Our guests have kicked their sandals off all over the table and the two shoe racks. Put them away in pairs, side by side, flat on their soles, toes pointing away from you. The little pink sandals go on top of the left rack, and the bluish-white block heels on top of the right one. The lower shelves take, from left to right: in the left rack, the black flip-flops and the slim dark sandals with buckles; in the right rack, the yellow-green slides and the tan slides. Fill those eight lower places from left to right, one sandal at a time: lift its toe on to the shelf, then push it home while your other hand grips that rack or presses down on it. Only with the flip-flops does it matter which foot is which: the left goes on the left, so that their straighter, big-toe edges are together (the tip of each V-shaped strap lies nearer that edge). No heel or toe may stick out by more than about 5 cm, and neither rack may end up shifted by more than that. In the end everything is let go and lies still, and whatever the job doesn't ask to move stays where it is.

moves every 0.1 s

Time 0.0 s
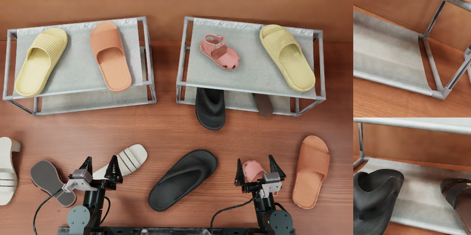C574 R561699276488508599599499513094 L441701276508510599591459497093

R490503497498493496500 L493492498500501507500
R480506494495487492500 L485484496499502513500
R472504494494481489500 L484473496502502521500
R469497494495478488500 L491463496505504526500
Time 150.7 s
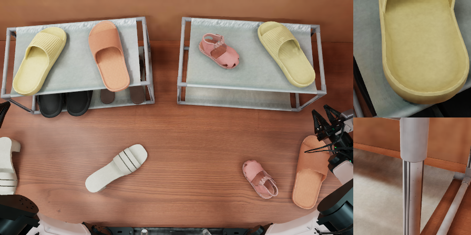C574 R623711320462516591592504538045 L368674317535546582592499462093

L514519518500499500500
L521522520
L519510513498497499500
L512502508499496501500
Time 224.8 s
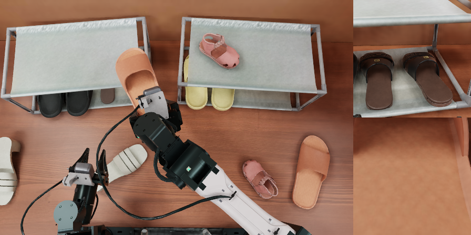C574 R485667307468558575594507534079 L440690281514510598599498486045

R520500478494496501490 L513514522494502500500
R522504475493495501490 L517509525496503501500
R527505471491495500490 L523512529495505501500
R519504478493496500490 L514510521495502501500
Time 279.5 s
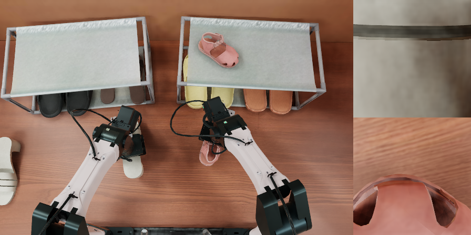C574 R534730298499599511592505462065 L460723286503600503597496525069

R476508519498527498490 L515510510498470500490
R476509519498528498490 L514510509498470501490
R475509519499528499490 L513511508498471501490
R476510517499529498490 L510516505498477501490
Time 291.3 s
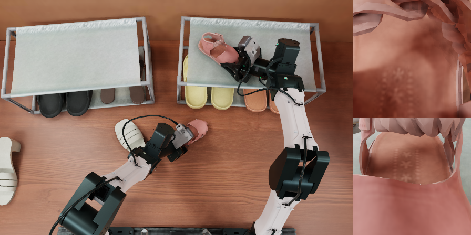C574 R543694360423539551557504582064 L505740298556575536556497417057

R500488500500500500484 L500487500500500500485
R500480500 L499480500500500500485
R500473501 L499472500
R500464502503500499490 L501464502503500498490
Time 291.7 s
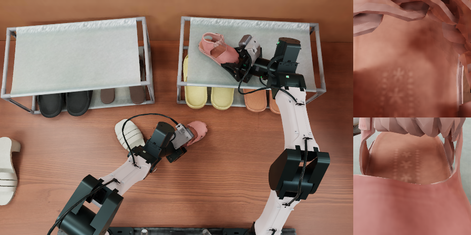C574 R543692359424542550557508582064 L504738297554578532556496417056

R500457503505500499490 L503456506505500497490
R500462504507499500490 L503462506505500497490
R499472503506499500490 L503473505505500497490
R499481501505499500490 L502483503503500498490
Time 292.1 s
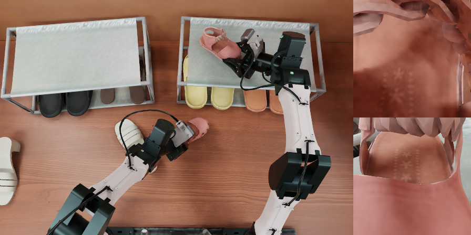C574 R543686360424541550558506581064 L505731298555576534556497417056

R499483501504499500490 L501487502
R499483501504499500490 L501487502
R499483501505499500490 L501486503503499498490
R499485501504499500490 L501487503503499498490
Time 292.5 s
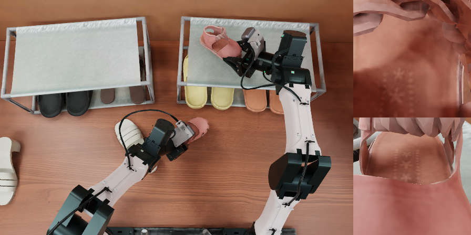C574 R543685360424541551558505581064 L505730298555576535556497417056

R499490500503499500490 L501491502
R499491500503499500490 L500496501
R499495499
R499496499
R499496499
R499497499
R500497499
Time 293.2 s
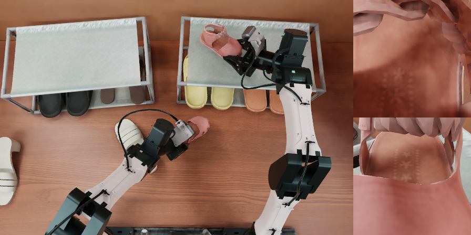C574 R543683361424540551557504582064 L505728298556575536556498417056

R500497499
R500497499
R500498499
R500498500
R500498500
R500498500
R500498500
R500498500
R500498500
R500498500
R500498493501498501490 L495496499499499501490
R499499487501496501490 L491490498
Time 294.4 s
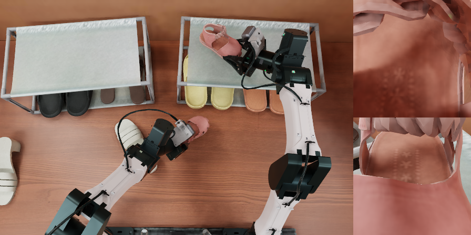C574 R543682360423539551556503583064 L504727298555575536557498418056

R497500472501493502490 L483479497498496501490
R496502460502491503490 L476471499498493501490
R497501455502489504490 L472466502499491501490
R497502454503488504490 L472464506500490500490
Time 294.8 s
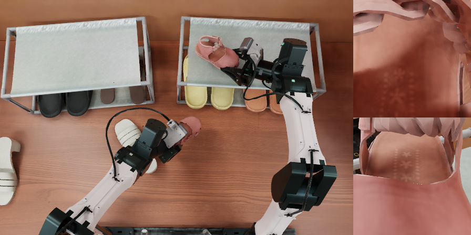C574 R539682349418536544548502588064 L497719295551578536561496421056

R497504453503488504490 L471463508501490500490
R499507452503489504490 L470464508501489500490
R501506465502492503490 L479474508501492500490
R501508466502492503490 L479474508501491500490
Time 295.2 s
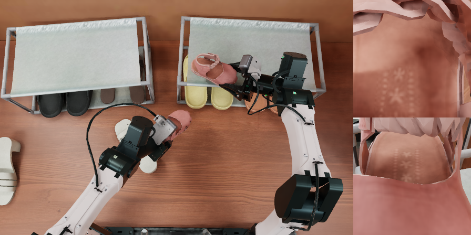C574 R536682337412532536537499593064 L489708296548577542569497427056

R500512462501492503490 L475473507500490500490
R499516455501492504490 L470467508501488500490
R500512466501494503490 L478471510502491499490
R500513470501495503490 L480475509502491499490
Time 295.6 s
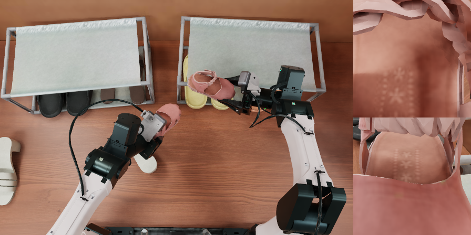C574 R534684326409529529530498595064 L482699297544577547575497434056

R500517470500495502490 L478479507500491500490
R499527467498495501490 L472474508501488500490
R498532466499495500490 L469467511503486500490
R497536466499495500490 L467466512503485500490
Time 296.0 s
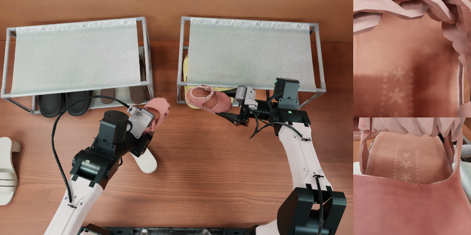C574 R532691318407529524524498597064 L473690299538576552582498443056

R498527474498496500490 L475476510502489500490
R498526478498496500490 L475482512501489500490
R498528478498496499490 L474485512499489500490
R498535475496497499490 L470485517499487500490
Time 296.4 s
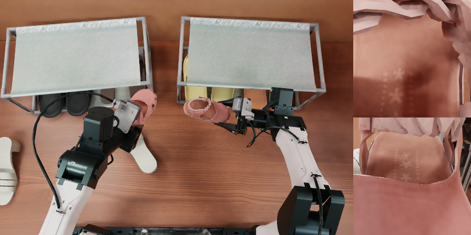C574 R532698312407530520520497598064 L466683302532575558588498453056

R497538476496497499490 L469488521499486501490
R495542475495496498490 L467496527497485501490
R493545474495496497490 L465503531496484502490
R493551473494496496490 L463505533496483502490
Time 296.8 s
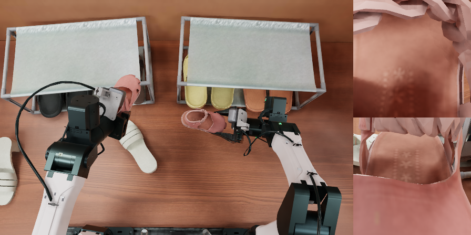C574 R530706306407531517516496599064 L457678310523574563594499467056

R495544477492497496490 L472506524496487501490
R496547478492498496490 L472507525497488501490
R496549477492497496490 L470508529497488501490
R495557472490497496490 L466510535497487501490
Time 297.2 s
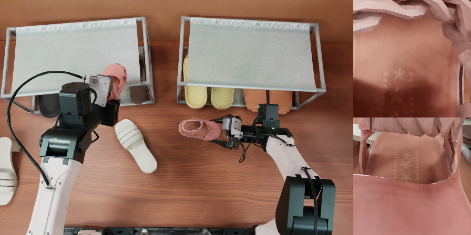C574 R528716302407535514513496599064 L449678318515574565598499479056

R496547476491498496490 L473511527497490500490
R497543478491499496490 L476510525498491500490
R497541480492499497490 L476507527499491500490
R498546481491499497490 L471508534500489500490
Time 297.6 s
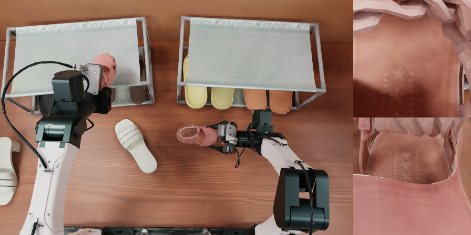C574 R527726299408538512511496599064 L442678326509574567599499488056

R499548481490499498490 L467512537499488500490
R500546484491500498490 L465515538498487500490
R500537484492500499490 L473513528498490500490
R500532483491500499490 L476513526498491500490
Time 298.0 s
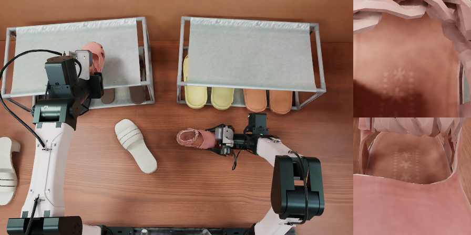C574 R526735299409539511511497599064 L435680336502573568600498498056

R500528483492500499490 L478511525498491500490
R500525484492500499490 L481512521498492500490
R500521483492500500490 L483521515496493499490
R500518484492500500490 L486525512496494499490
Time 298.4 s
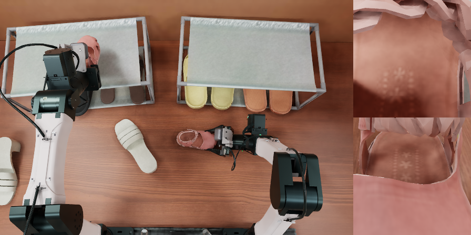C574 R527737299409539511510497599064 L431680341499573568600498504056

R500517484492500500490 L488522510496496500490
R500516484492500500490 L490524507497497500490
R500516484492500500490 L491524505497498500490
R500513487494500500490 L491528502496498500490
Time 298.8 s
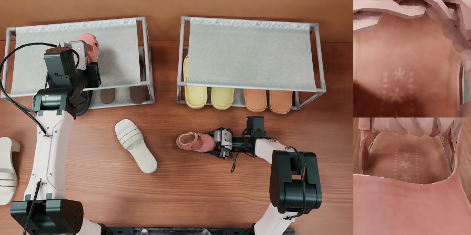C574 R526740296409539509510501599064 L431682344498571570600497505056

R500507492496500500490 L492533499494498500490
R500503496 L493532499494498500490
R500501498 L493530499494498500490
R500501498 L493530499494498500490
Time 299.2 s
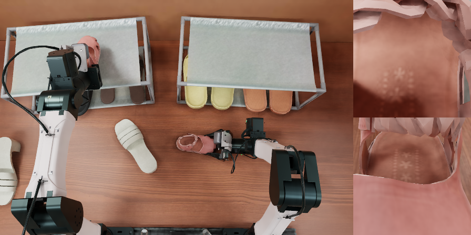C574 R526741295408539508510503599064 L430685344498572570600497505056

L493528499495498500490
L492526498494498500490
L492524498494498500490
L493522498495498500490
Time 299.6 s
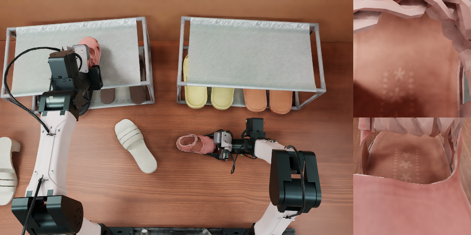C574 R526741295408539508510503599064 L430686344498572570600497505056

L493522498495498500490
L493522498494498500490
L493518499495498500490
L496514500496499500490
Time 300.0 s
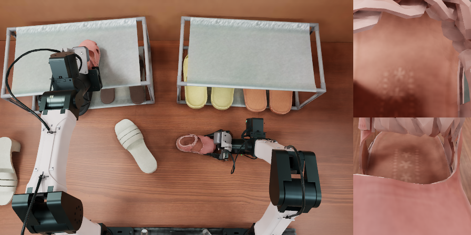C574 R526741295408539508510503599064 L429690344497574567600498507056

L498508499
L500503499
hold
hold
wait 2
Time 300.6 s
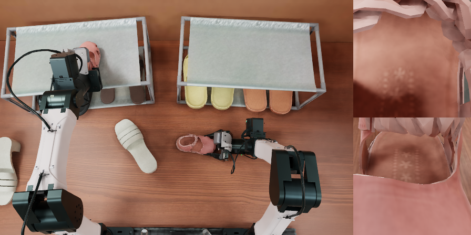C574 R526741295408539508510503599064 L429692344497575566600498507056

R500500501500500500516 L500501500500500500518
R500500501500500500516 L500500500500500500518
R500500501500500500512 L500500500500500500512
hold
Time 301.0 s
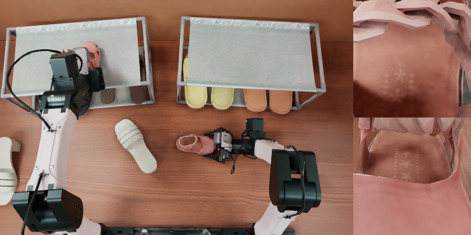C574 R526741295408539508510504599079 L429692344497575566600498507072

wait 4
R505494500 L500493497
R509487500 L501486495
R520469503504500499500 L502464488
R531451509508500499500 L502441484503500501500
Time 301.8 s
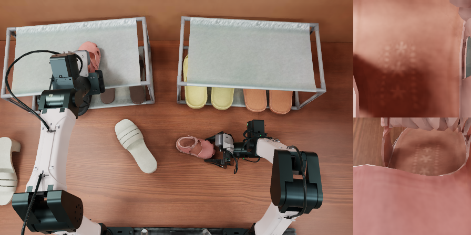C574 R528739289408539502509518598079 L429692340497580560600498507072

R532447515514501499500 L501432487506500501500
R527454518520500498500 L500429490510501501500
R510470510514502494500 L491448487508502500500
R497481505509505490500 L483468482503504499500
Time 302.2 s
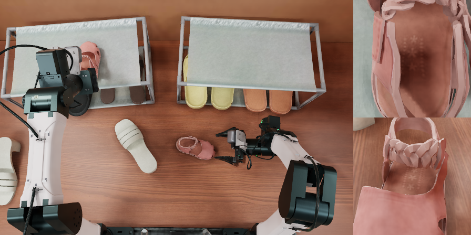C574 R535727292409541508512507599079 L426680335496580559600498509072

R487485498502509489500 L477481480501505499500
R479489487492512489500 L479484482501506499500
R476491484487515490510 L482485482502507499518
R476491484485517490510 L483488480501508499518
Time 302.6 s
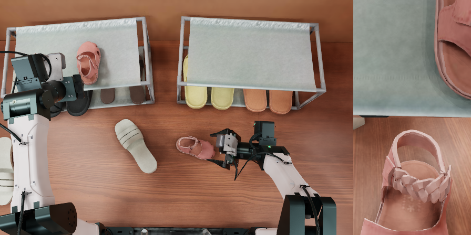C574 R527724289415551515519502598086 L416681329498583555600497509085

R476492485486519491505 L483491479500508499508
R477493486487520491500 L483494479500507500500
R478494487488521492500 L483495481500507500500
R479494489490521492500 L483495481500507500500
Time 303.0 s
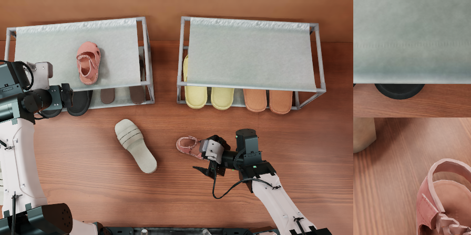C574 R517721282422560520530508595089 L406684323499586550600496507089

R479495491492522492500 L482495482500507500500
R479495492494523493500 L482498482500507500500
R480495494495524493500 L481500483500507500500
R481495495496524494500 L481502484499507500500
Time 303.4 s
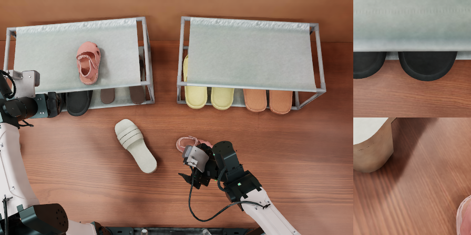C574 R507721276431568525543511589089 L397686317500588547600497506089

R481493496497525494500 L481503485499506500500
R480491497499525495500 L481506486498506499500
R480487499501525496500 L480509487498506499500
R478483503502526498500 L479511488498506499500
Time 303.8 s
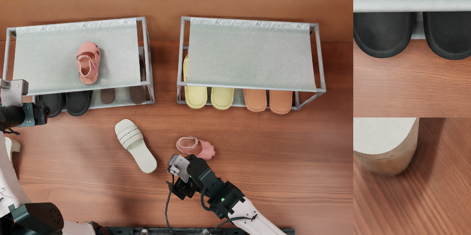C574 R498723269442575531557511582089 L388689311500590543600497506089

R476479505504526499500 L478508489499507499500
R475481504504526499500 L479508488498507499500
R475482503504526499500 L477506490499506500500
R474481503505526500500 L476503492501506501500
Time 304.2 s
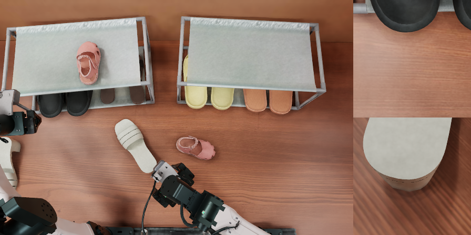C574 R489722264453579539569506572089 L379695305502593537600496504089

R473480503505525501500 L476501492501506501500
R472479502506525502500 L476501491501506501500
R481480507506520504500 L473503490501506501500
R490480512506515506500 L470505488500506501500
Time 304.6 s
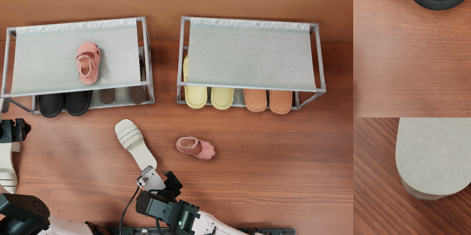C574 R482721260463581546580502560089 L369699300503594533600496504089

R497482514505511506500 L467506487500506501500
R496483511505508505500 L477503493501506502500
R495484510504506504500 L477503493501506502500
R495484509504505504500 L475503491501506502500
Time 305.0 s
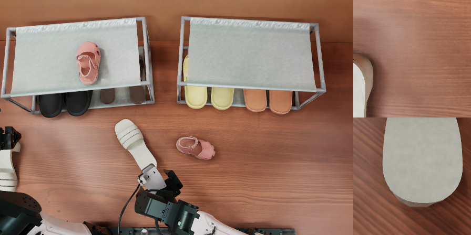C574 R482719262464579550583502555089 L360703294504595530600496502089

R496488507503503503500 L469505488500505502500
R499494504502502502500 L475504491500505502500
R499496502 L479502494501505502500
R499496501 L482500496501505503500
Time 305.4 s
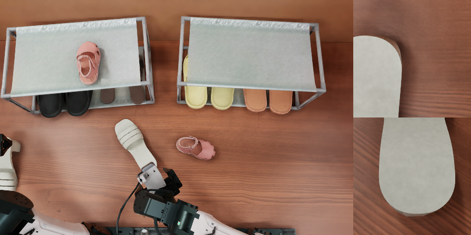C574 R482717263465577553585502553089 L352707290504596528600495501089

R498497500 L482500495501504503500
R498497500 L488499498501504502500
R498497500 L490498499501503502500
R499498500 L490497500501503502500
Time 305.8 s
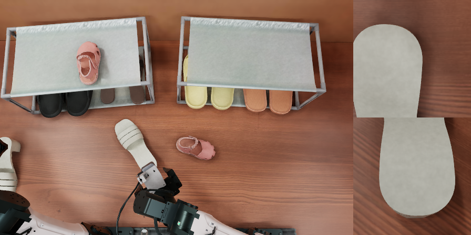C574 R482717264465577553585502553089 L348708288504596527600496500089

R499498499 L489497499501503502500
L489498499501503502500
L490499499501503502500
L491498500501503502500
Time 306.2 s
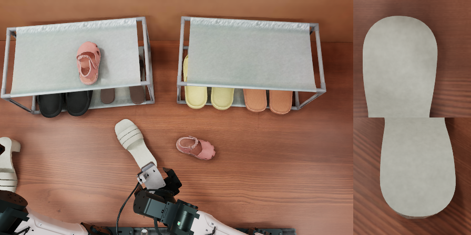C574 R481717264465577553585503553089 L345709286504597526600496499089

L491498500501502502500
L493496501502502502500
L495495502502502501500
L497495504502502501500
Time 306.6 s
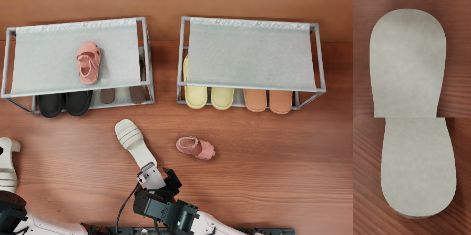C574 R481717263464577553585503553089 L344710285504597525600497499089

L497495505502502501500
L498495505502502501500
L498495505502502501500
L499496504502502501500
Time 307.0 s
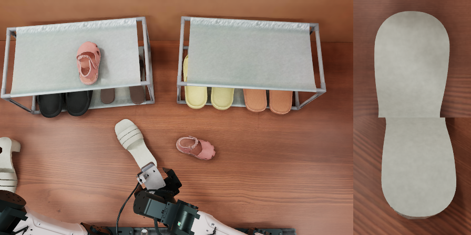C574 R481717263464577553585503553089 L343709285503597526600498498089

L500498503
L501499503
L501499503
L501499502
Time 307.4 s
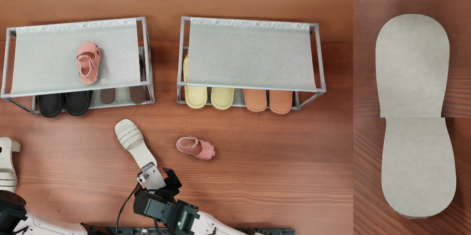C574 R481717263464577553585503553089 L343709286503596526600498497089

hold
hold
hold
R496511510 L500515504
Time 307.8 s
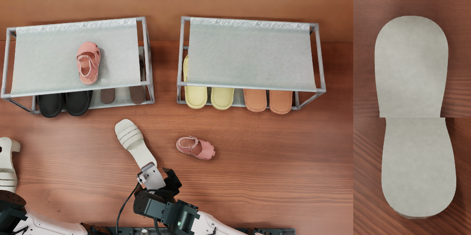C574 R481716264463576553585504553089 L343709286502596527600498497089

R492521519500498500500 L500529506
R493531522499498497500 L505539505499501498500
R499541520498498493500 L509538503498501497500
R500541517498497493500 L509536504498501497500
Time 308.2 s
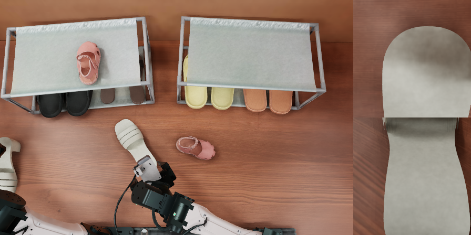C574 R476721270460574554584506554089 L341718288500596529600501497089

R500538514498497494500 L510535505498501497500
R503540512498497493500 L510535505498501497500
R504538509498498494500 L510531504498501497500
R505536508498498494500 L510527503498501497500
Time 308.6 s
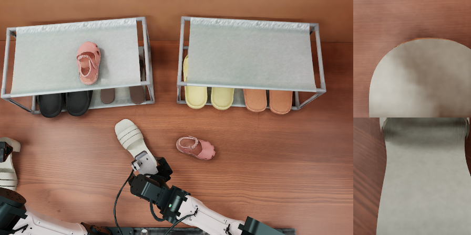C574 R473727274458573554583506555089 L341727289501596529600500496089

R508534505497498493500 L509523503498501497500
R509533504497499493500 L509521503498501497500
R509530503497499494500 L509519502498501497500
R509528503498499494500 L510517502498501497500
